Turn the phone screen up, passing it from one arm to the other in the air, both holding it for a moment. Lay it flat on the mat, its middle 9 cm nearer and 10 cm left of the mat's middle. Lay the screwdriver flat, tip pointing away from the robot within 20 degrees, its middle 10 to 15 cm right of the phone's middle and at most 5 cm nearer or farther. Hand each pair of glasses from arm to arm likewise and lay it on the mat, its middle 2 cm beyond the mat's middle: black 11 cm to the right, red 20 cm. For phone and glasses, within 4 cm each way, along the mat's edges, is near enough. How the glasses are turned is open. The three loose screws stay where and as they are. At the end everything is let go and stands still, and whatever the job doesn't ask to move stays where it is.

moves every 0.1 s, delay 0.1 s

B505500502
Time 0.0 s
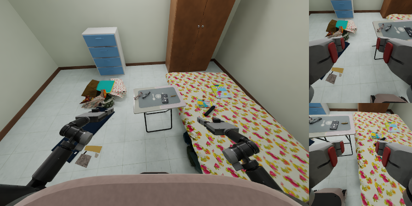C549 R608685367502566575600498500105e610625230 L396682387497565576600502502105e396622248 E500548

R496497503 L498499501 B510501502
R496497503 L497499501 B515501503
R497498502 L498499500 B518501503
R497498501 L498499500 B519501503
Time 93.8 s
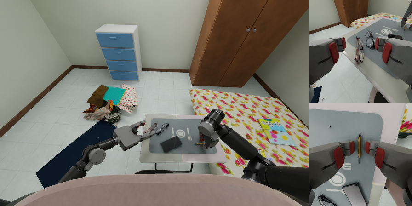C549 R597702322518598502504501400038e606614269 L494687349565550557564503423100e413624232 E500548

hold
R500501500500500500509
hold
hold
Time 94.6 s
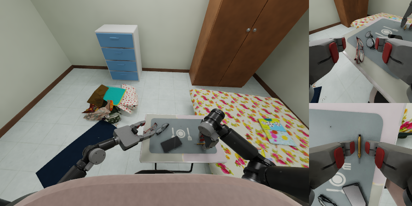C549 R597702322518598502504501400041e606614269 L494687349565550557564503423100e413624232 E500548

hold
R500500500500500500505
hold
hold
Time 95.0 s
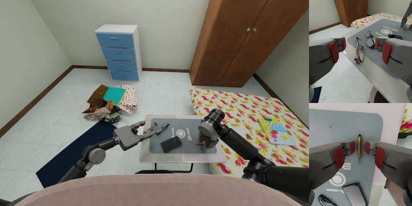C549 R597702322518598502504501400033e606614269 L494687349565550557564503423100e413624232 E500548

R500500500500500500507
hold
hold
R500500500500500500508
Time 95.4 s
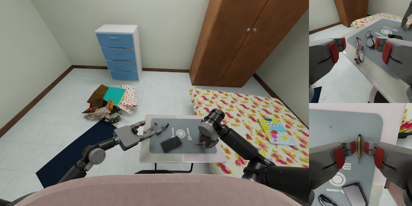C549 R597702322518598502504501400041e606614269 L494687349565550557564503423100e413624232 E500548

hold
hold
R500501500500500500506
hold
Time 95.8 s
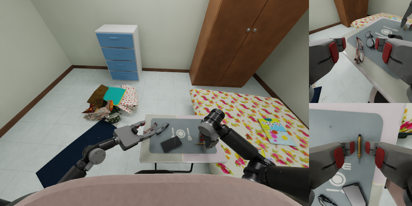C549 R597702323518598502504501400037e606614269 L494687349565550557564503423100e413624232 E500548

hold
hold
hold
R500500500500500500505
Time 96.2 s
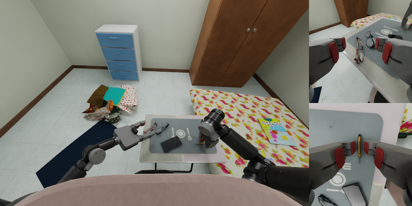C549 R597702323518598502504501400041e606614269 L494687349565550557564503423100e413624232 E500548

hold
hold
R500500500500500500508
hold
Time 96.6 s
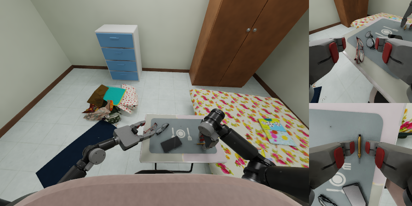C549 R597702323518598502504501400037e606614269 L494687349565550557564503423100e413624232 E500548

hold
R500500500500500500508
hold
hold
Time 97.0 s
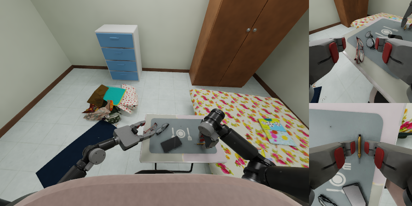C549 R597702323518598502504501400038e606614269 L494687349565550557564503423100e413624232 E500548

R500500500500500500505
hold
hold
hold
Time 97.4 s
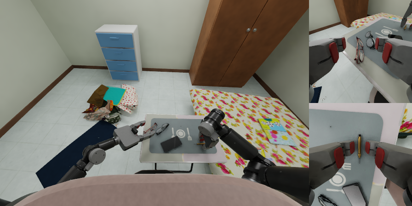C549 R597702323518598502504501400040e606614269 L494687349565550557564503423100e413624232 E500548

hold
R500501500500500500507
hold
hold
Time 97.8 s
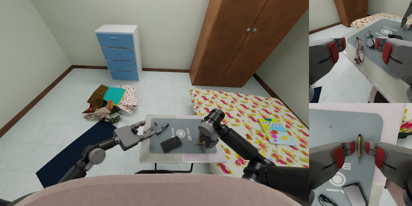C549 R597702323518598502504501400033e606614269 L494687349565550557564503423100e413624232 E500548

R500500500500500500508
hold
hold
R500500500500500500507
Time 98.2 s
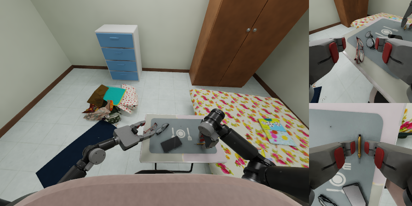C549 R597702323518598502504501400038e606614269 L494687349565550557564503423100e413624232 E500548

hold
hold
hold
hold
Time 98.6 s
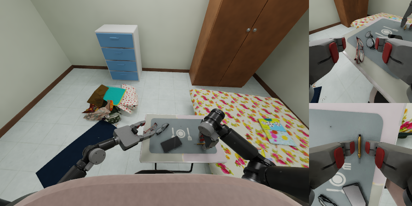C549 R597702323518598502504501400032e606614269 L494687349565550557564503423100e413624232 E500548

R500500500500500500505
hold
hold
R499502500500501500496
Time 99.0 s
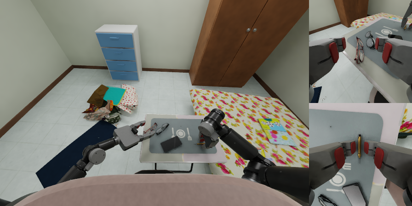C549 R597702323518598502504501400037e606614269 L494687349565550557564503423100e413624232 E500548

R499504501500502500490
R500504500
R499504500500500500507
R500503500500500500492
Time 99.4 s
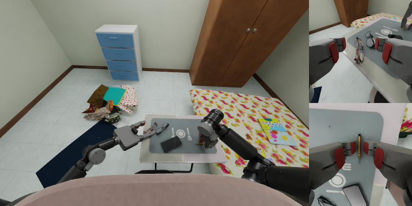C549 R597703323519598502503501400027e606614269 L494687349565550557564503423100e413624232 E500548

R499501500501500500495
R500500499500500500496
R500500500500500500488
R500500500
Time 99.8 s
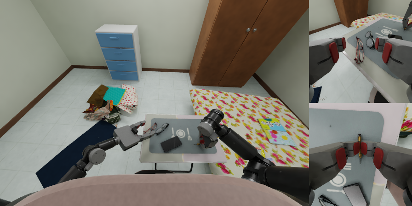C549 R597703323519598502503502400007e606614269 L494687349565550557564503423100e413624232 E500548

R499501501500500500506
hold
hold
hold
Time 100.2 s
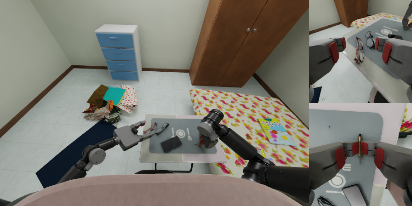C549 R597703322519598502503501400010e606614269 L494687349565550557564503423100e413624232 E500548

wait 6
R500499500
R500496500
R500494500
R500493500
R500493501
R500496501
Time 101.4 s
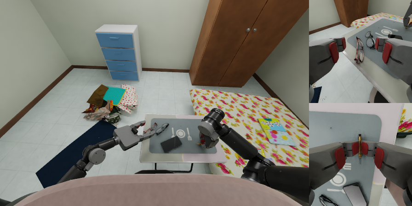C549 R597700322519598502503501400010e605614269 L494687349565550557564503423100e413624232 E500548

hold
hold
hold
R498500499500503500500
R496500499500506500500
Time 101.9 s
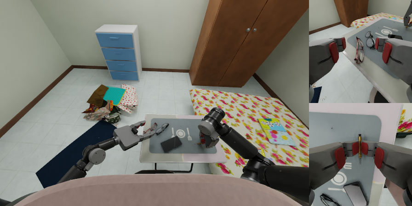C549 R597700322519598502502501400010e605614269 L494687349565550557564503423100e413624232 E500548

R493499499500512500500
R490499499500518501500
R485498498500524501500
R482497498500529501500
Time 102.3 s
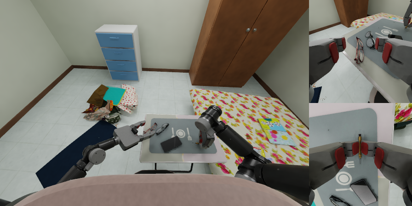C549 R592700321518598497475501403010e598612272 L494687349565550557564503423100e413624232 E500548

R480497498499530501500
R481497497499531501500
R480498498500532501500
R480499498500532500500
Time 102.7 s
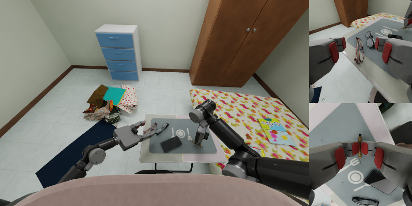C549 R585699320514598488432500426010e590607276 L494687349565550557564503423100e413624232 E500548

R480500497499531501500
R480500498499531501500
R481501498500532501500
R481502497500531501500e498497502
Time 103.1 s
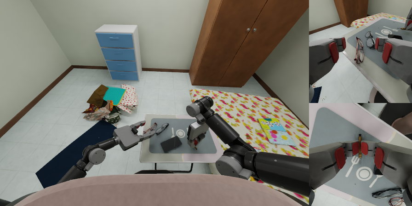C549 R577699319506598483406500467010e585603278 L494687349565550557564503424100e413624232 E500548

R483504497499528501500e501499502
R486504498499525500500
R489504498500519500500
R491505499500514501500
